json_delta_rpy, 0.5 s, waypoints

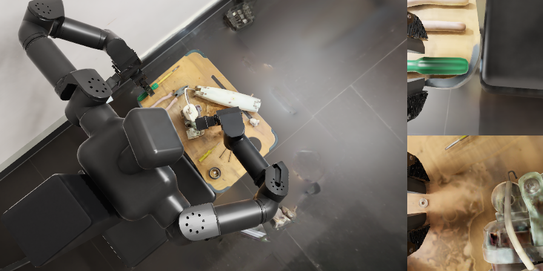R 344 -35 16, 0 0 -100, 47 89 0, 25. L 181 309 24, 2 -31 -95, -4 95 -31, 32. Camera 126 -145 1460, 8 9 -99, 77 -64 0

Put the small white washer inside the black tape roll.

{"right": {"position": {"x": 0.3, "y": 0.5, "z": -5.6}, "rotation": {"roll": 0.0, "pitch": -0.2, "yaw": 0.2}}, "left": {"rotation": {"roll": 0.0, "pitch": 0.0, "yaw": -0.1}, "grip": 0.40}}
